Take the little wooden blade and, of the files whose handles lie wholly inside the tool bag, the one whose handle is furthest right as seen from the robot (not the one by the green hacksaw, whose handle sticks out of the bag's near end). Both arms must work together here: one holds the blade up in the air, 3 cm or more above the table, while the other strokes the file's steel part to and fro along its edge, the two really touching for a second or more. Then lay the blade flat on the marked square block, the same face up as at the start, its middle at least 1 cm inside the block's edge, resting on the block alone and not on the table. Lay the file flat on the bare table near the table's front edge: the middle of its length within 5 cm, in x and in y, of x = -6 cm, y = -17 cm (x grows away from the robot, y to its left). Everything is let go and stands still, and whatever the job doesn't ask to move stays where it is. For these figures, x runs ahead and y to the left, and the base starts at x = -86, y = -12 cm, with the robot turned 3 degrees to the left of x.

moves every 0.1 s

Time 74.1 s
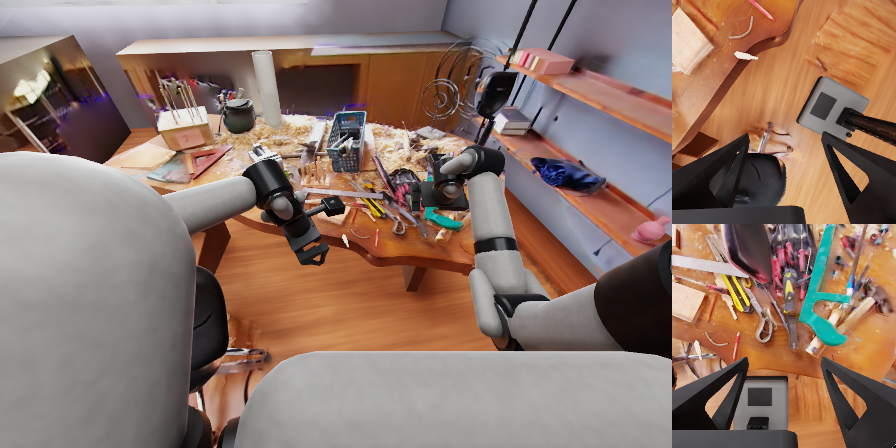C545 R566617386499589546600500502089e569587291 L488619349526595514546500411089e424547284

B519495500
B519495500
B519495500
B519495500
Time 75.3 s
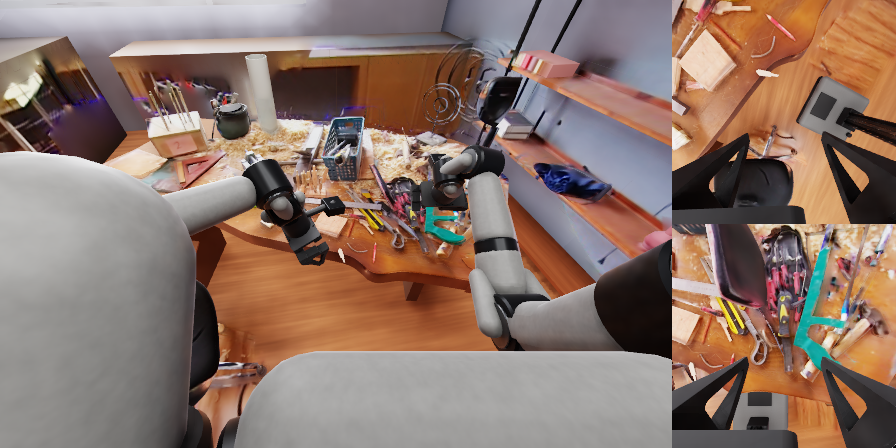C546 R565619383500589546600500500089e567589288 L487621348527595513545500410089e422549283

B519496500
B519495500
B519495500
B519495500
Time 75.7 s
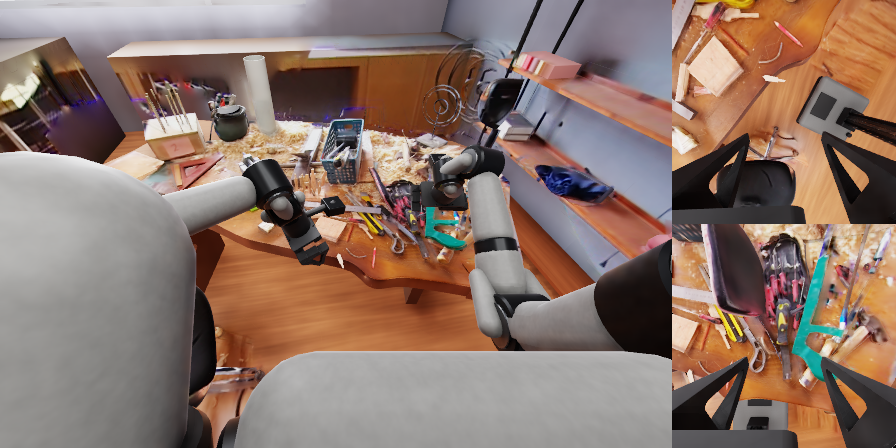C546 R566625382500589546600500500089e568595287 L487628347527595513545500411089e423555282

B519495500
B519495500
B519495500
B519495500
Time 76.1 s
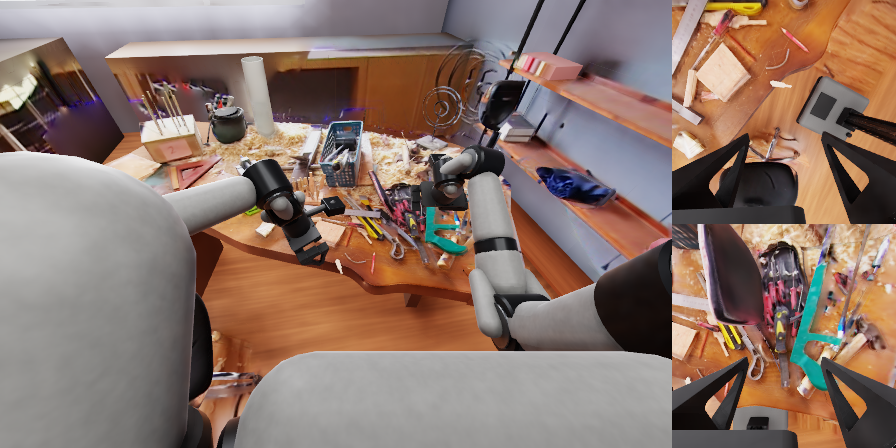C546 R565621384500589546600500500089e567592289 L486624349527595513545500411089e422552284

B519495500
B519495500
B519495500
B519495500
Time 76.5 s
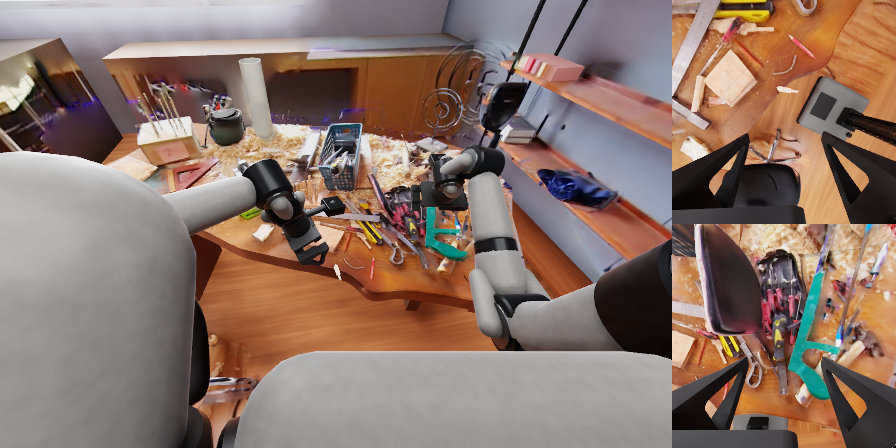C546 R563618385499589546600500502089e567589290 L485621348526595514547500412089e422549282

B519495500
B519495500
B519495500
B519495500
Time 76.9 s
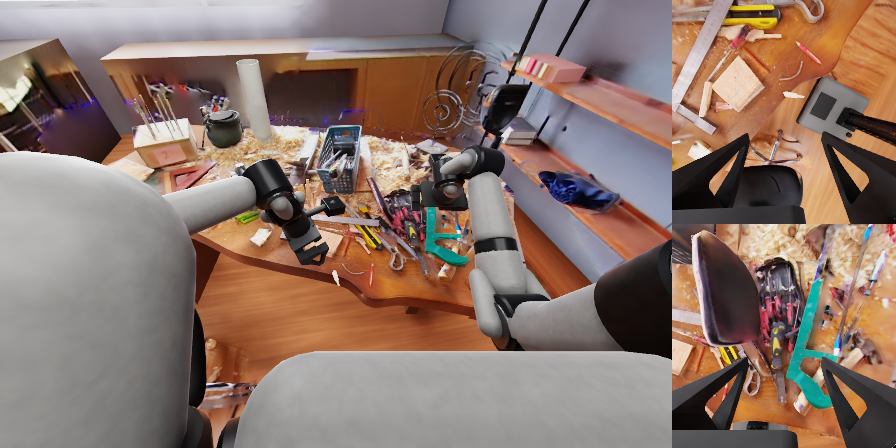C546 R565627384500589546600500500089e568597289 L487630348527595513545500411089e423557283

B519495500
B519495500
B519496500
B519496500
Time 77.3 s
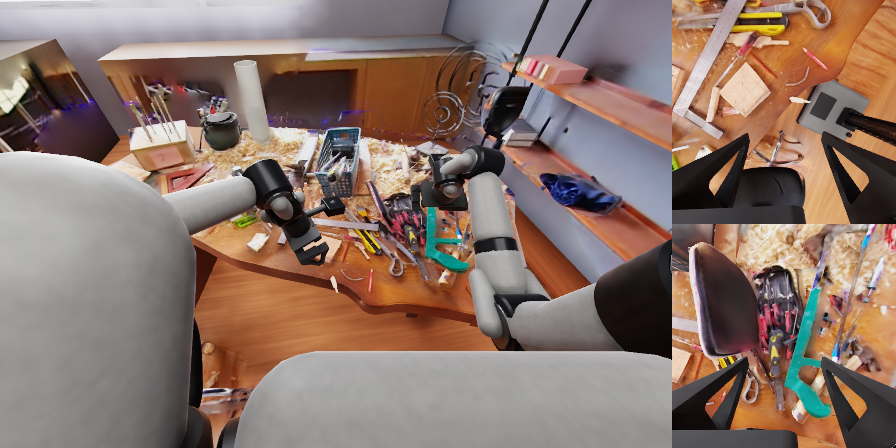C546 R565622384500589546600500501089e568592289 L486624348527595513545500411089e423552283

B519495500
B519495500
B519495500
B519495500
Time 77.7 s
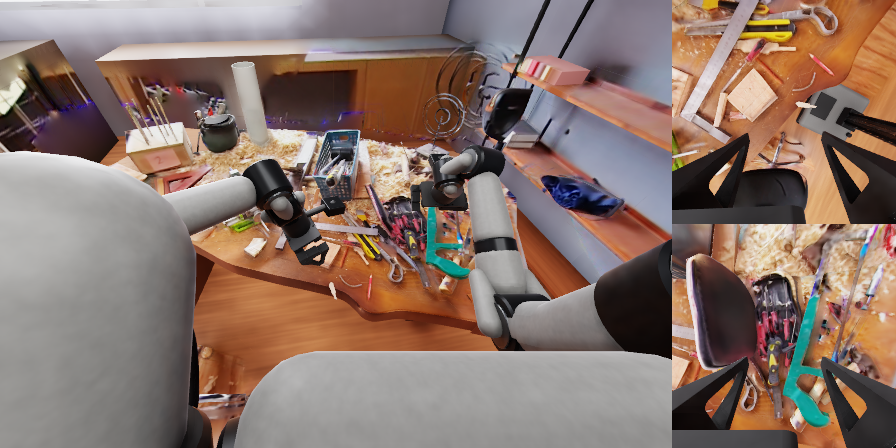C546 R564622384500589546600500501089e567593289 L486625348526595513546500411089e423553283

B518495500
B518495500
B518495500
B519495500
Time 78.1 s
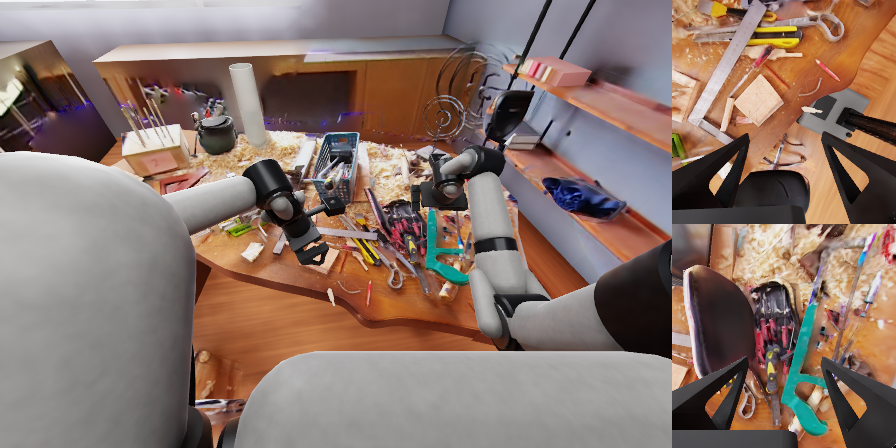C546 R566622384500589546600500501089e569592289 L488624348527595513545500411089e424552283

B514496500
B509497500
B505498500
hold
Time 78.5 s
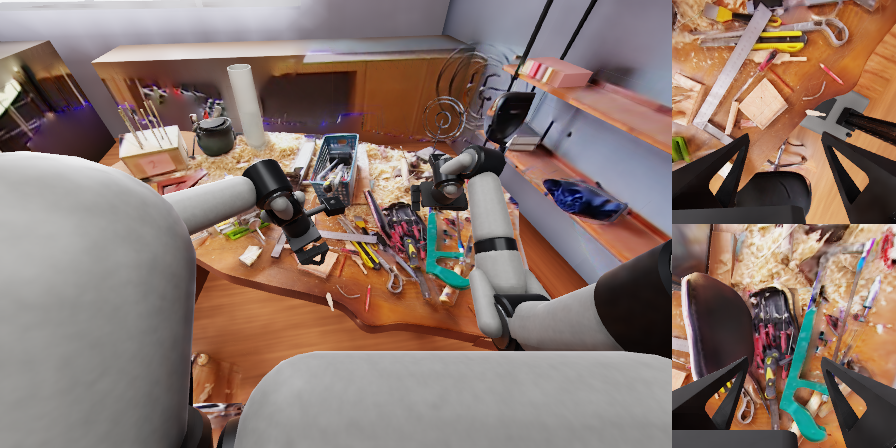C546 R565622382500589546600500500089e567592288 L486625347527595513545500411089e422552282

hold
hold
hold
R500513504503499501460 L502501498500505501495
R500528507506497501460 L503503496501510502495
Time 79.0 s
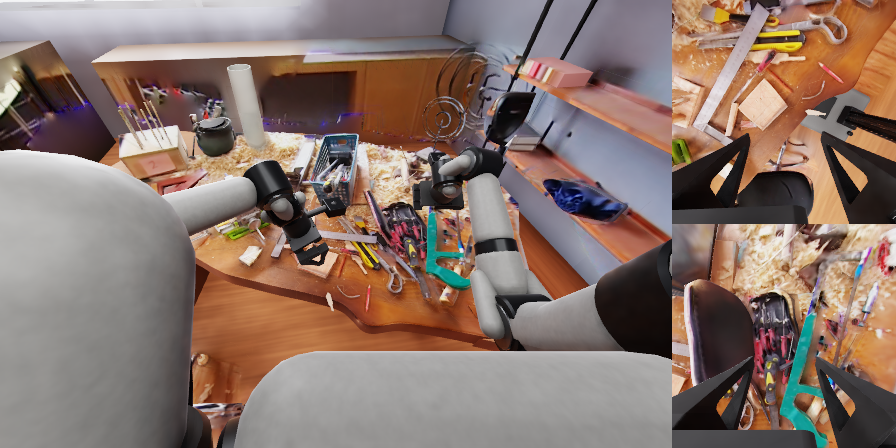C546 R564623385499586551600500501066e568593287 L487625346526596512541500409086e422551282

R501540505505496501472 L503503494501513502500
R503543503503497500468e504508487 L501503495501513502494
R502539506504498500478e496507491 L500503496501514503494
R496530506503498501488 L498504496501512503500
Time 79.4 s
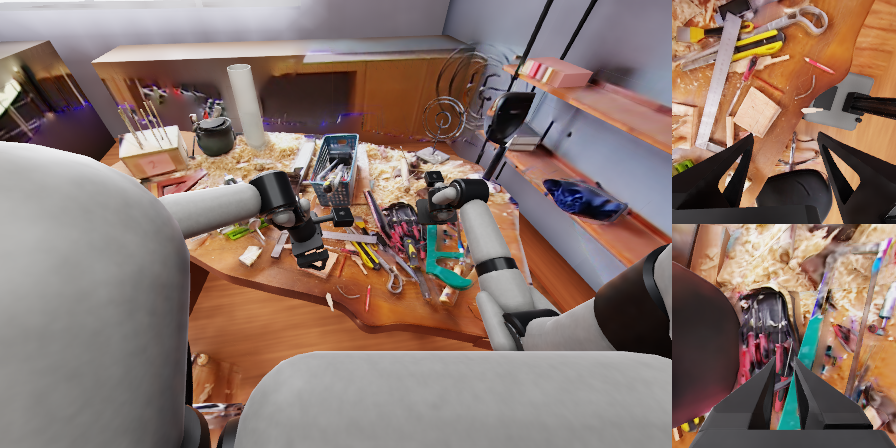C546 R566639387499583556600499504022e571595282 L490627344527596508522502402079e423548283

R494524504 L500503495502513503495
R498518505 L500505494502516504495
R498509504 L500506492501519505492
R496499503e492502500 L501505494501519504494
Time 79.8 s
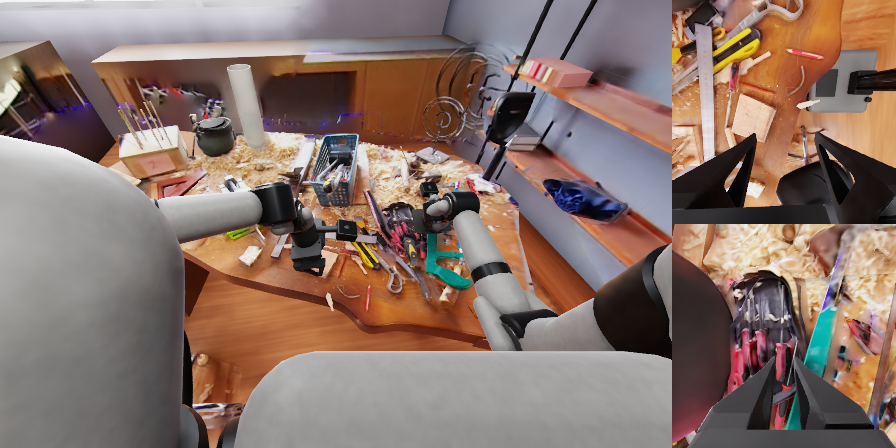C546 R565646388498583555600499505022e571596282 L490630341523597504498505400070e423544283

R496495504e491503499 L503504494502519503491
R496496502 L503506493502518504495
L503506492501519504492
R501500498 L505505493501519503495
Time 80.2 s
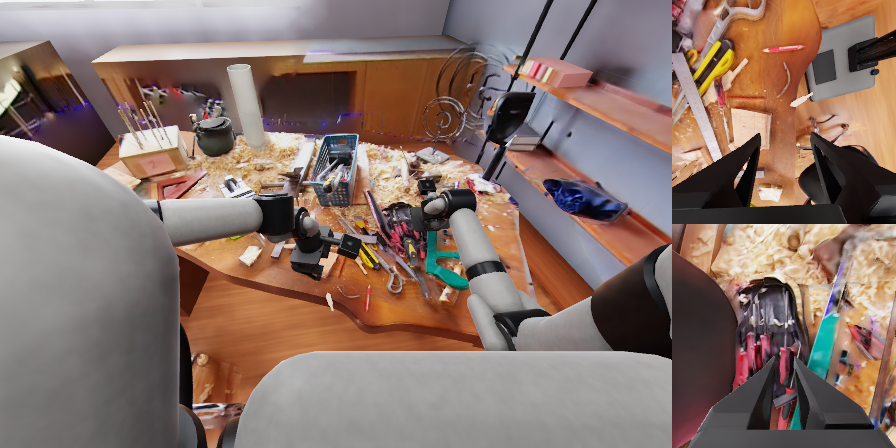C546 R564645389498583556600499506022e569596283 L491632338519598501471507404059e424542284

L504505494502519504492
L504506492502519504495
L505506492501519503491
L505506493501519503494
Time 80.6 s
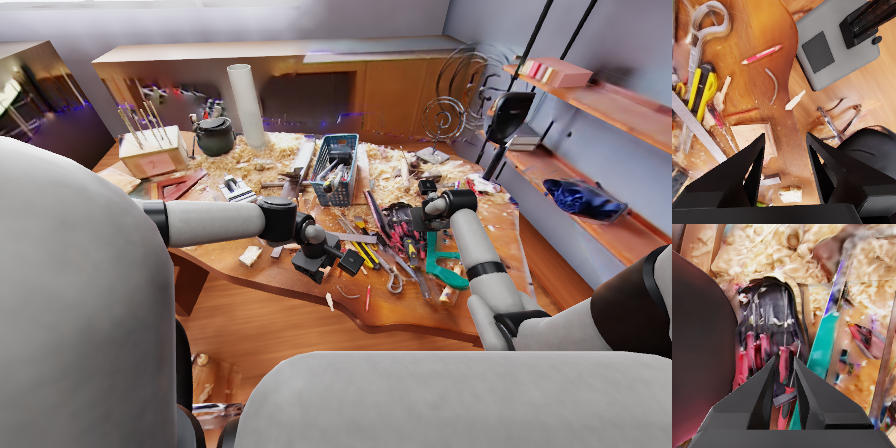C546 R564645389497583556600500506022e569596282 L493634336515599499449507414050e425541284

L504506493502519504492
Re494502499 L505506491501519504495
Re494502499 L505506492501519504492
L504506493502519503494
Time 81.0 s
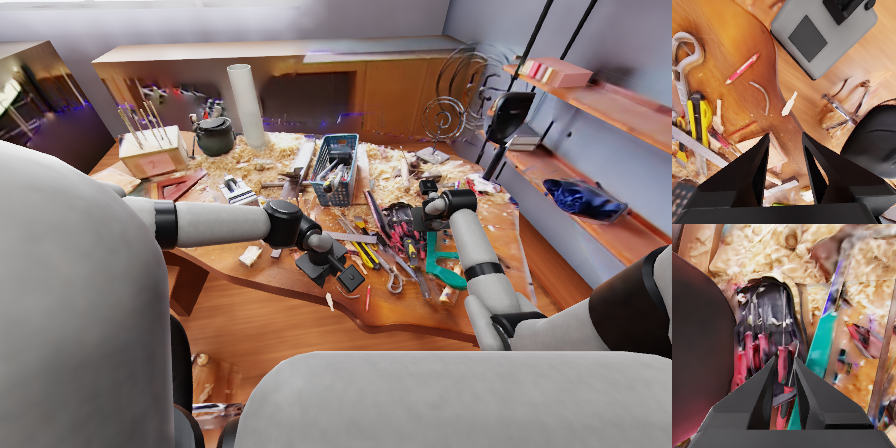C546 R565645389498583556600499506022e567597282 L494637333510600498428506431040e427541286

L504506492501520503491
L504506492501520504495
L505506493502519504492
L506506492502519503495
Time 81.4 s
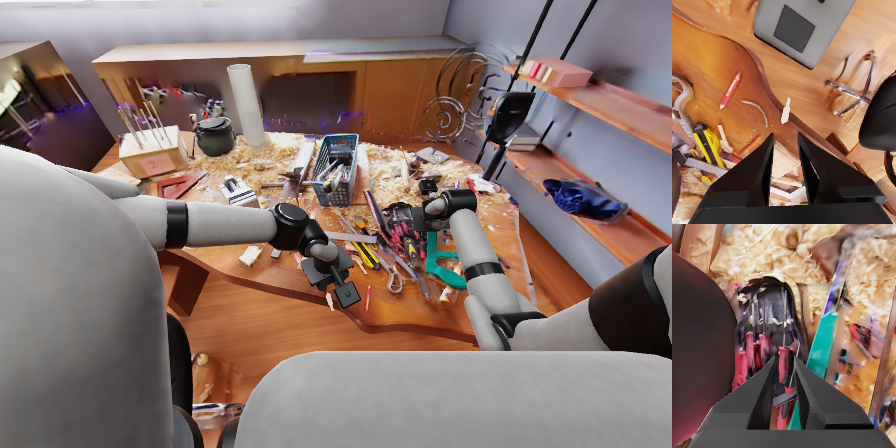C546 R564645389497583556600500506022e567597282 L496640329504600499410503457028e430541289

L503510494501514503494
L502512497500509502500
L502512497500506501500
L503510496500505500500
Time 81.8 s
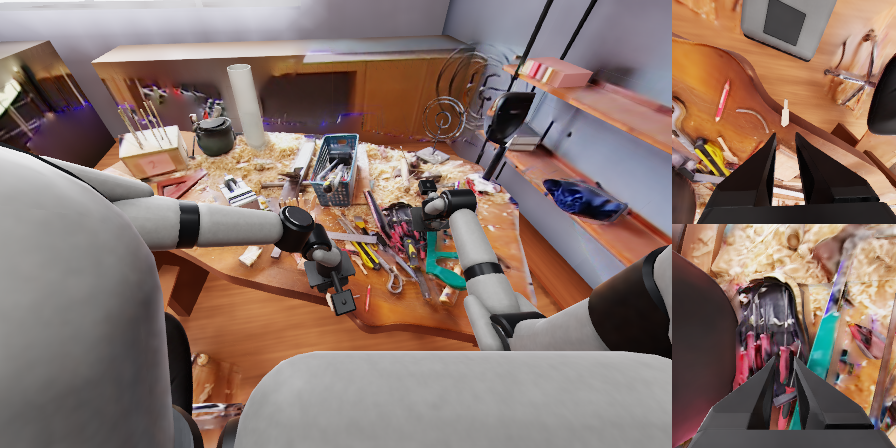C546 R564645389497583556600500506022e567597282 L496644330500600500405500468023e432543290

L503510494499503500500
L502510495
L502510496e500510499
L502510495499501499500e499510499
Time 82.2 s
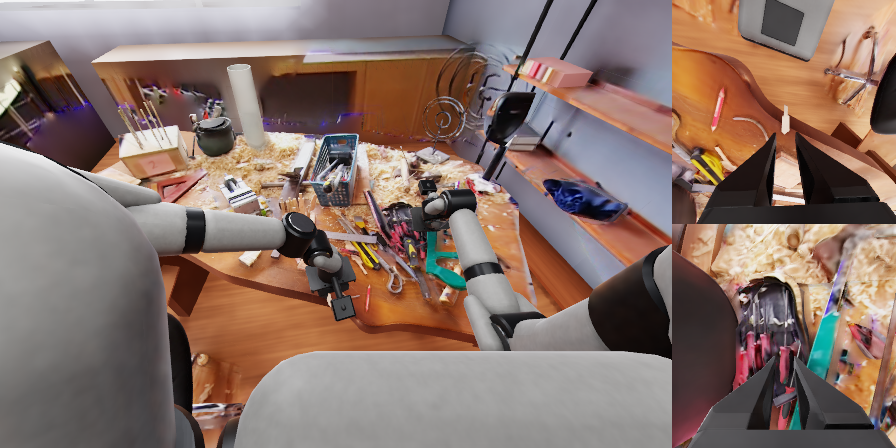C546 R564645389497583556600500506022e567597282 L497647328500600500404500470023e433545291

L502509495
L501504499
L502501500
L503500500
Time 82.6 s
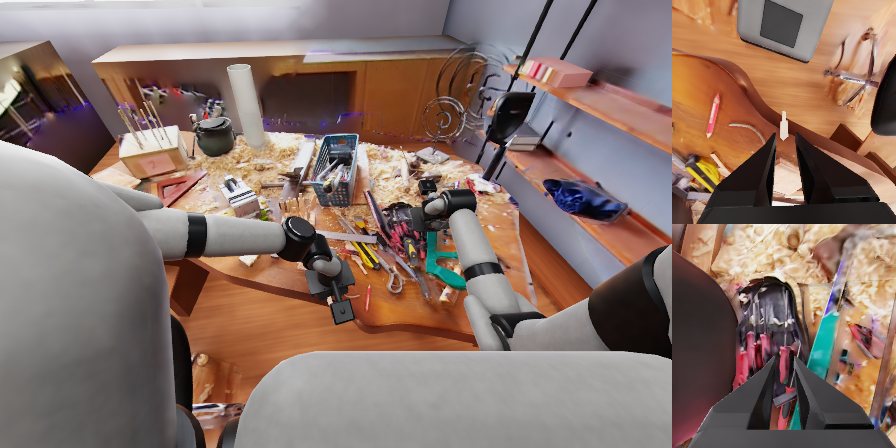C546 R564645389497583556600500506022e567597282 L496649328500600499404499471023e433547291

L502500500
L503500500
L503500500
L502500499
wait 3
R500506501 L500505499
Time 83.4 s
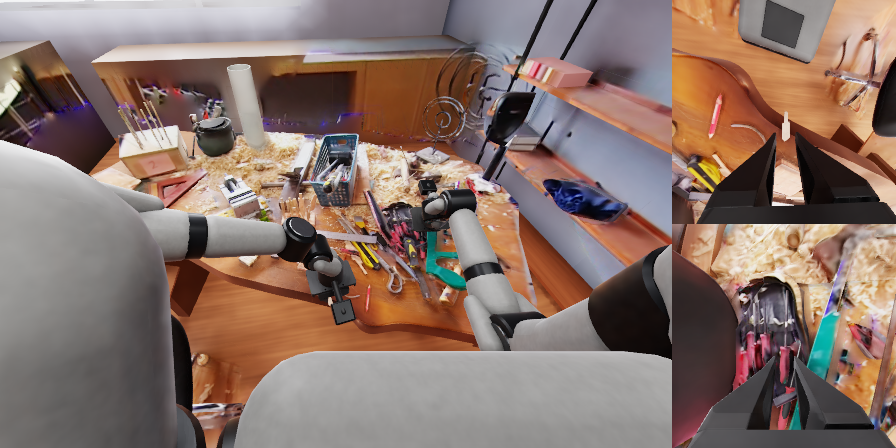C546 R564645389497583556600500506022e567597282 L497649328500600499404500471023e433547291

R500512501 L500510498
R500514501 L499511498
R500511500 L500509498
R499508501 L500507499
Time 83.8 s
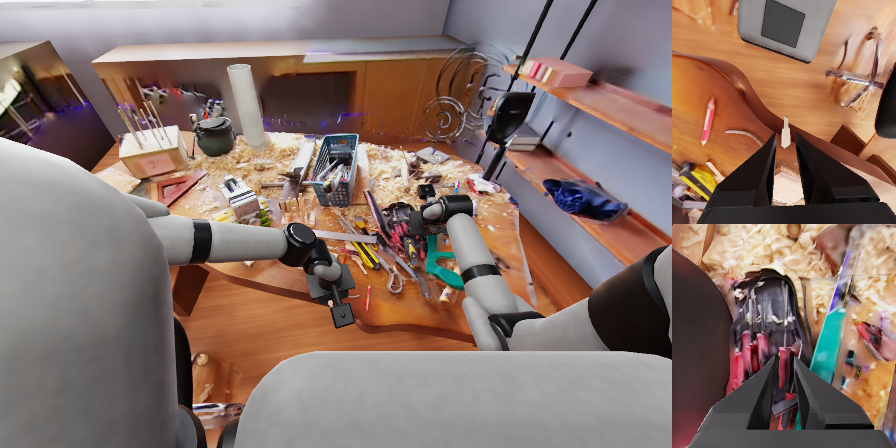C546 R564649389497583556600500506022e567597282 L497653327501600499404500471023e434550291

R500508501 L500507498
R500508500 L500506498
R500506500 L500506499
R499507501 L500506499
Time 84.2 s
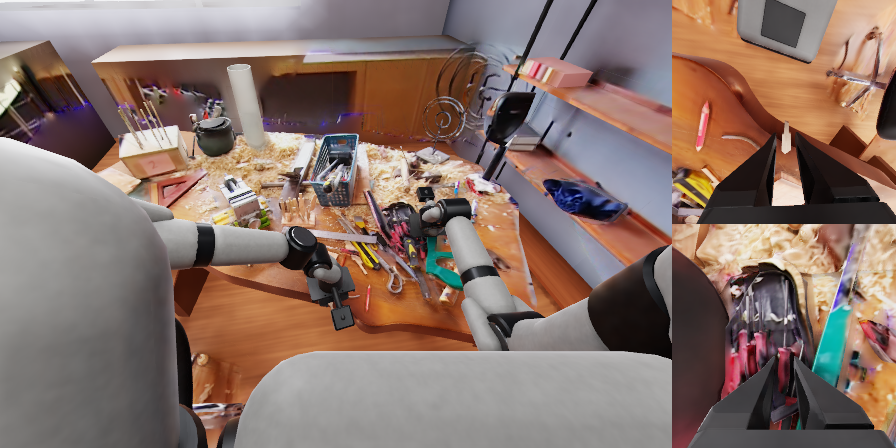C546 R564652389497583556600500506022e566597282 L497655327501600499404500471023e434551291

R499507500 L500505499
R499503500 L500502499
hold
hold
hold
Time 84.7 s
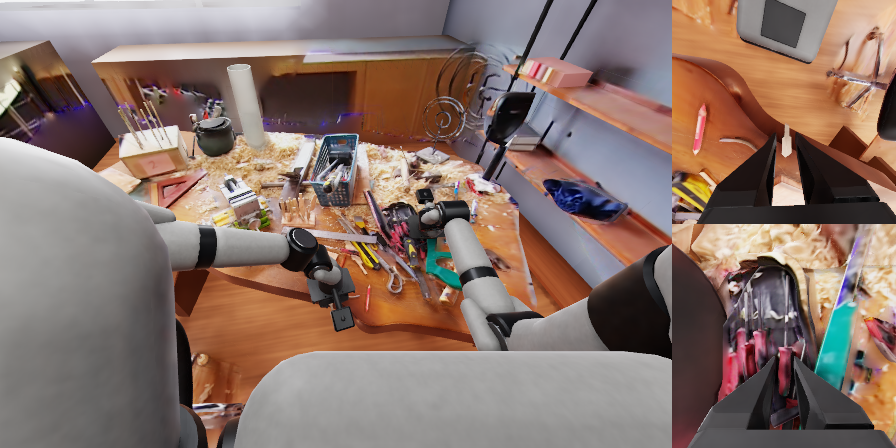C546 R564653389497583556600500506022e566597282 L497656327501600499404500471023e434552291

R500500501501499500478 L499500499500501500476
R500500501501499500478 L500500500500501500476
R500500500500500500486 L500499500500500501490
R501499500500500500486 L500499500500500501491
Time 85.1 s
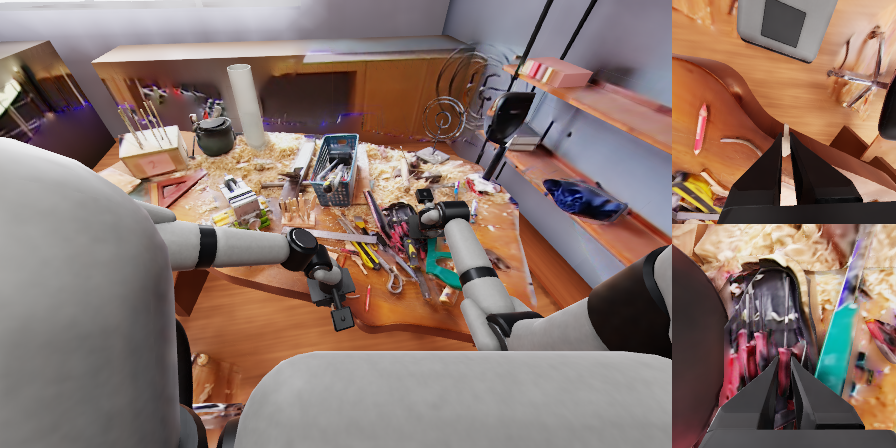C546 R564653389496583556600500506015e566597282 L497656327501600499404501471010e435552291

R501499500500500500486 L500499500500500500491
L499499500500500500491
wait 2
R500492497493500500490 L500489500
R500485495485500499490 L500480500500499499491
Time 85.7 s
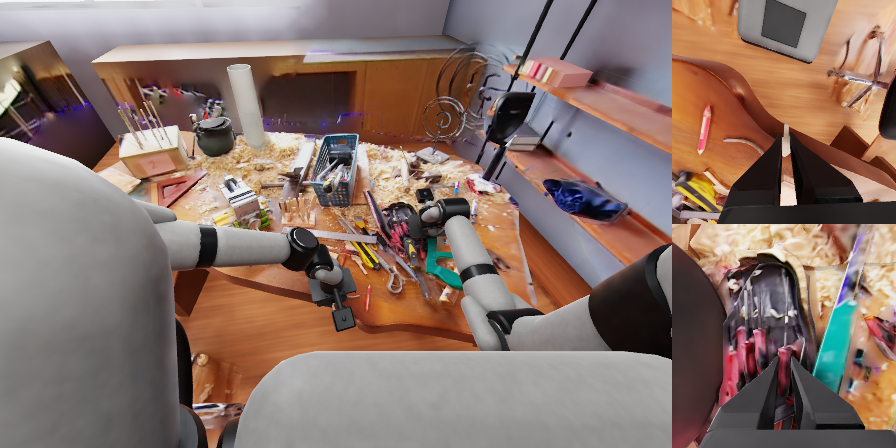C546 R565653387498587550600499506015e566595284 L498655327502600499404501472010e434551291

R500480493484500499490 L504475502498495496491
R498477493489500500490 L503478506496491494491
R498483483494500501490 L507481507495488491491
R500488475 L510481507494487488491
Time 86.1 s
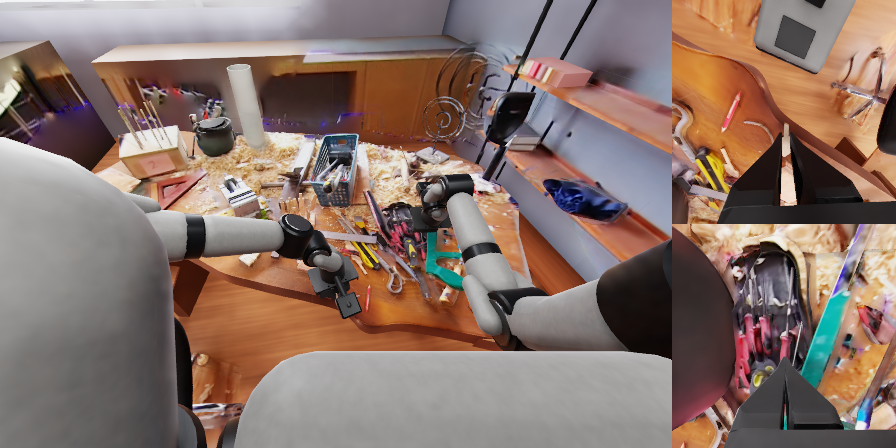C546 R564646384498593538600500507000e567591289 L500648328509599494407506463010e432548290

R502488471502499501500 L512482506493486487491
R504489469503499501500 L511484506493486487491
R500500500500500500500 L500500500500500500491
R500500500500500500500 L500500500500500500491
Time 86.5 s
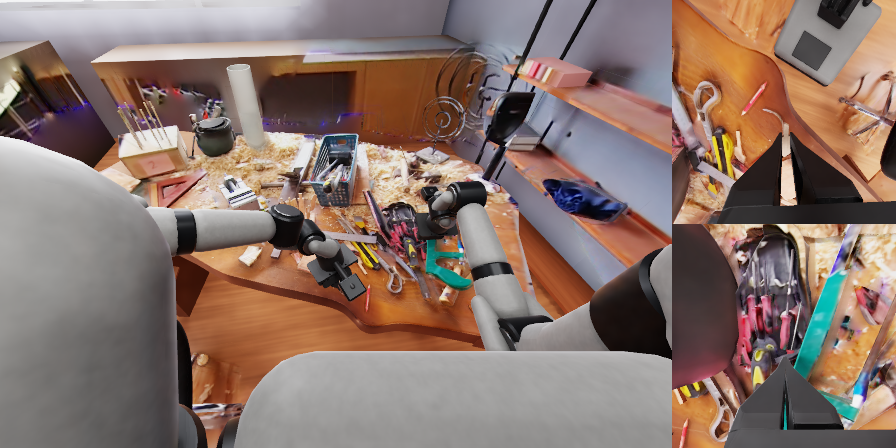C546 R565644376495592539600502508000e569597281 L503643331522597492415515450010e430548289

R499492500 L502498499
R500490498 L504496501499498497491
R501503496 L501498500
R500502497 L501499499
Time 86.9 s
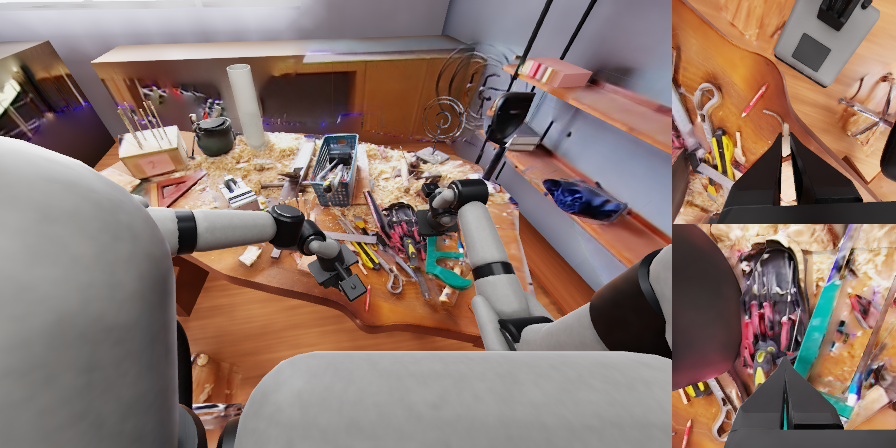C546 R565641377495591542600501508000e570597281 L503642331523597491415515449010e430548289

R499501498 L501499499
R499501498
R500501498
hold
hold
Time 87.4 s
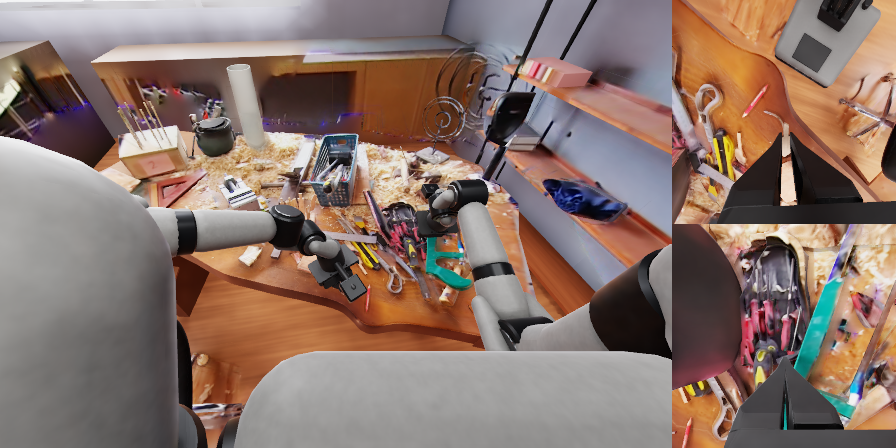C546 R565642376495591541600501508000e569598280 L504642331523597491415516449010e430548289

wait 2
R499497508506503500515 L505493502497495496491
R498495517512506499515 L509488504495490491491
R497501519512506500520 L510486505494488489491
R499505519510505500509 L509487503494488490491
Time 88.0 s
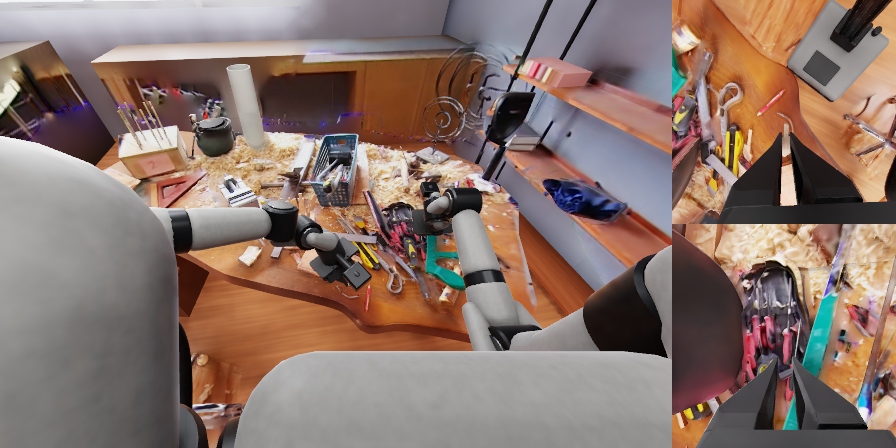C546 R563642382498585552600501503019e565600279 L508638332537592488425522438010e429548288

R503509514506503499505 L510487504494488490491
R502512507502502499500 L510486505494488489491
R502506504 L509487505494487490491
R501498504 L509488503493488490491
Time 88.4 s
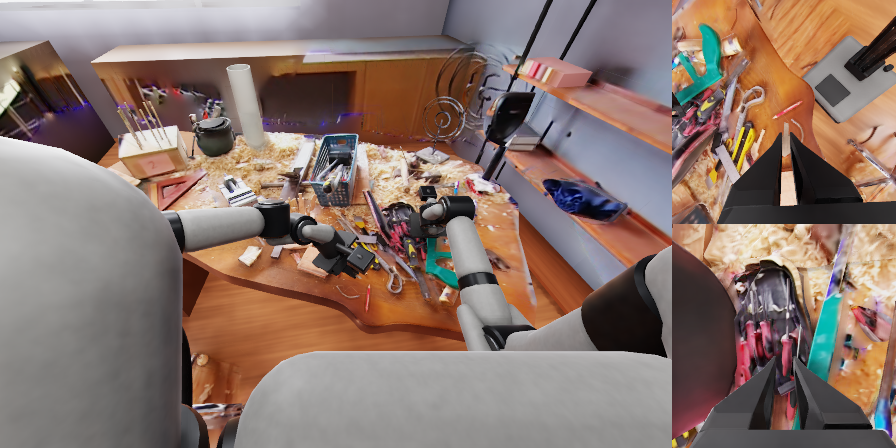C546 R563647384499584554600501500021e564600279 L512632334553584488441526424010e427550286

R502495504e493500500 L510487503494489490491
R502495504e493501500 L508489504495490491491
R499497502 L505492502496492494491
R499497501 L504494502496493495491
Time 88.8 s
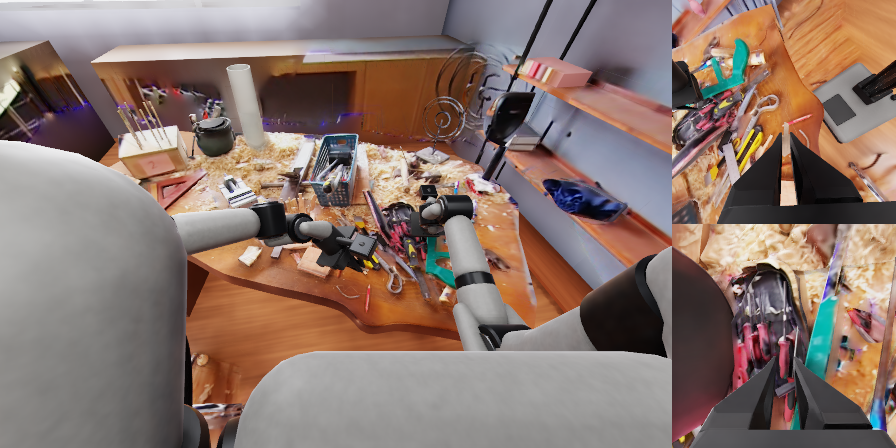C546 R564647385501584555600499500021e562600279 L516628335564576490454527415010e426551285

R500497502 L504494502497494496491
R500498501 L504494503497495496491
R501498501 L504494502497495496491
R500498501 L503496501499496497491
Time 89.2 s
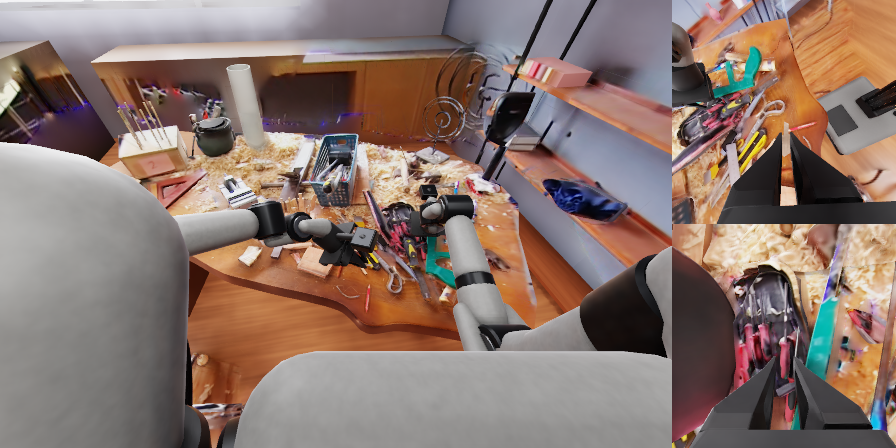C546 R564646385500584555600500500021e562600279 L517625336569572492462526411010e425551284

L502497500499497498491
L502496501498496497491
L501497502498497498491
hold
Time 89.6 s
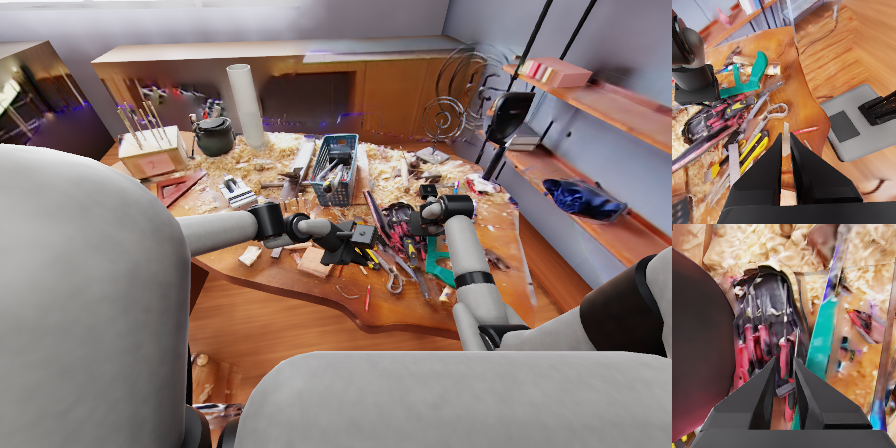C546 R564646385501583555600500500021e562600279 L518624337572569493466526410010e425552283

hold
hold
R500504503501499500500
R500509506
R501511505501499500500
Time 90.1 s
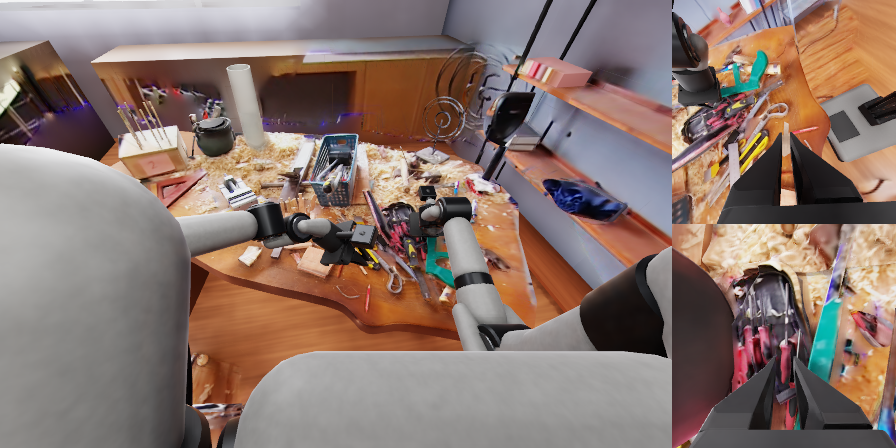C546 R564649386500583556600500501021e562600279 L518624337572569493466526410010e425552283

R501508504
R501505504
R501508501
R501505501
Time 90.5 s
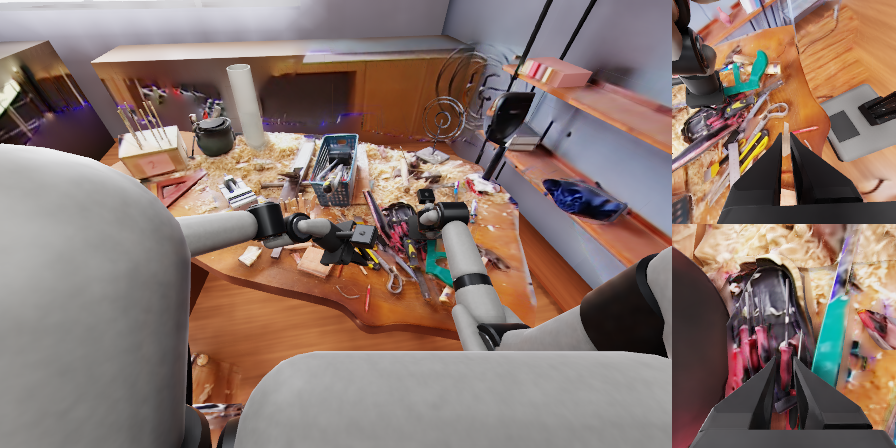C546 R564652387499582557600500501021e562600279 L518624337572569493466526410010e425552283

R501505501
R501506501
R500504501
hold
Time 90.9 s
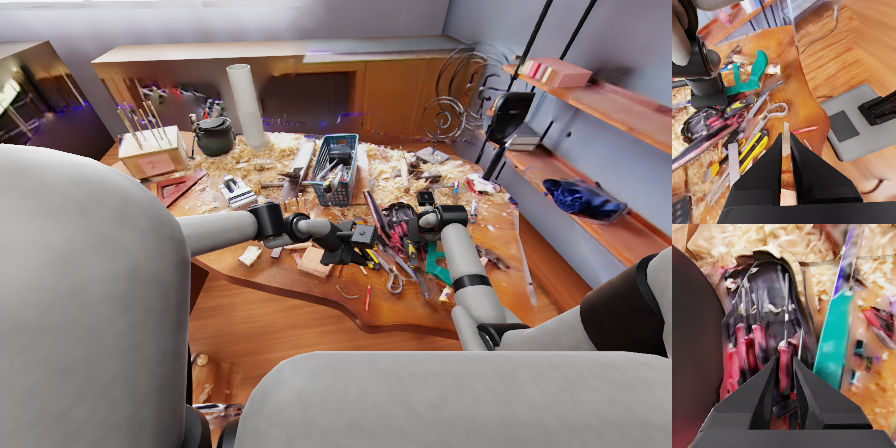C546 R564654387499582557600500501021e562600279 L518624337572569493466526410010e425552283

hold
hold
hold
hold
hold
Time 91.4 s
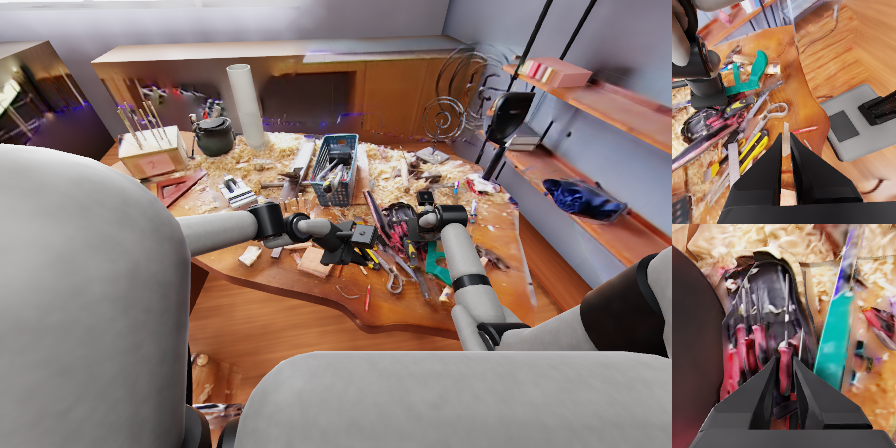C546 R564654387499582557600500501021e562600280 L518624337572569493466526410010e425552283

hold
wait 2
R500500500500500500479
R500500500500500500479
R500499500500500500486
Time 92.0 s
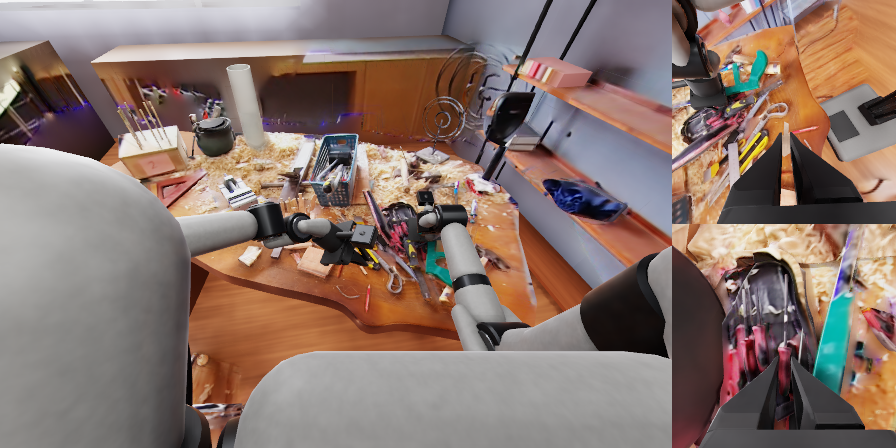C546 R564654387500582557600500501015e562599280 L518624337572569493466526410010e425552283

R500499500500500500486
R500500500500500500486
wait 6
R500494498495500500490
R500489497491500500490
R500484497490500500490
R499483498491500501490
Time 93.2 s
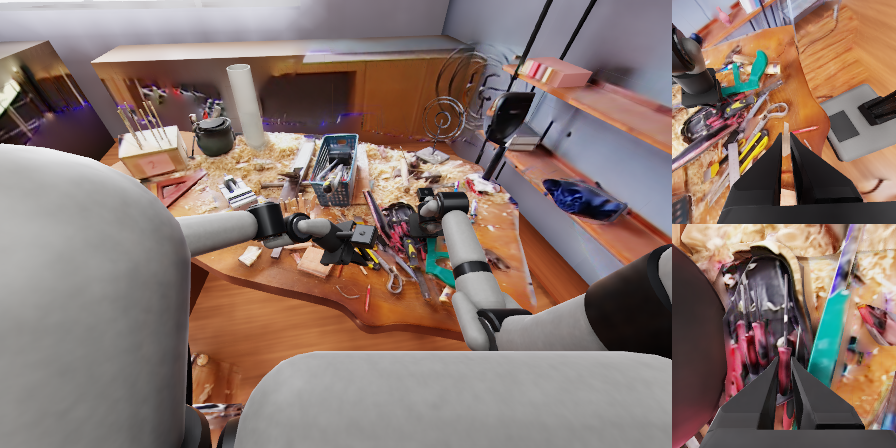C546 R565651385500588548600499501015e562597284 L518624337572569493466526410010e425552283

R499485492493500501490
R499487487496500501490
R499489482
R499493477
